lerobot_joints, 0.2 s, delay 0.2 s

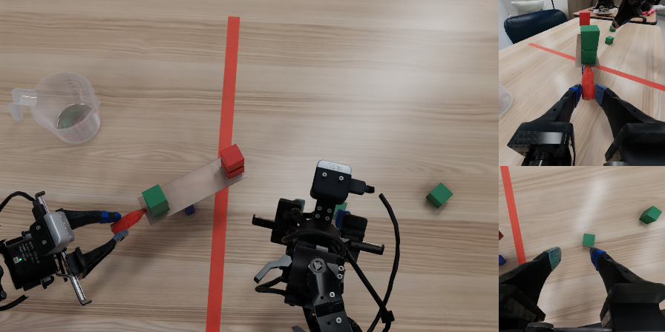R joints -9 11 -17 96 10 -28 -45, 279 -147 78, 59 -10 -80, -16 -99 1, 44. L joints -12 -41 61 44 -12 -24 -56, 241 129 66, 50 -82 -28, -86 -51 -3, 19. Camera 56 -65 908, 32 2 -95, 7 -100 0
{"right_j1.pos": -9.0, "right_j2.pos": 10.7, "right_j3.pos": -16.9, "right_j4.pos": 95.9, "right_j5.pos": 10.3, "right_j6.pos": -27.5, "right_j7.pos": -45.1, "right_grip.pos": 47, "left_j1.pos": -12.4, "left_j2.pos": -40.9, "left_j3.pos": 60.6, "left_j4.pos": 44.3, "left_j5.pos": -12.3, "left_j6.pos": -23.9, "left_j7.pos": -56.1, "left_grip.pos": 21}

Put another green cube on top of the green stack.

{"right_j1.pos": -7.5, "right_j2.pos": 8.6, "right_j3.pos": -14.3, "right_j4.pos": 89.5, "right_j5.pos": 12.3, "right_j6.pos": -28.6, "right_j7.pos": -40.4, "right_grip.pos": 49, "left_j1.pos": -12.4, "left_j2.pos": -40.9, "left_j3.pos": 60.6, "left_j4.pos": 44.3, "left_j5.pos": -12.3, "left_j6.pos": -23.9, "left_j7.pos": -56.1, "left_grip.pos": 0}
